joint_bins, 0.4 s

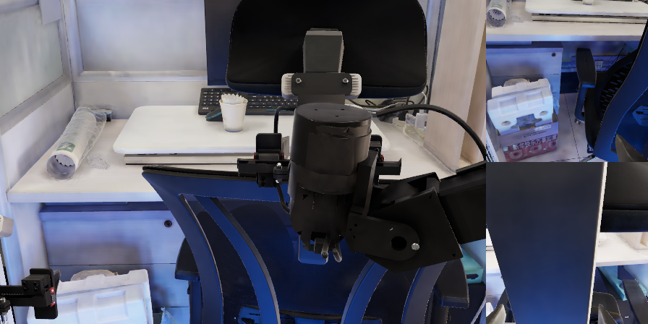R joints 70 68 41 32 74 -5, 258 -93 304, 100 -8 0, -8 -100 2, 62. L joints 1 4 2 -10 10 -3, 237 277 129, 96 -16 -22, -14 -99 10, 88. Camera -321 -18 510, 93 2 -37, 2 -100 0

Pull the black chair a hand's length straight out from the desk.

146 114 120 127 138 121 255 128 128 128 128 128 128 255
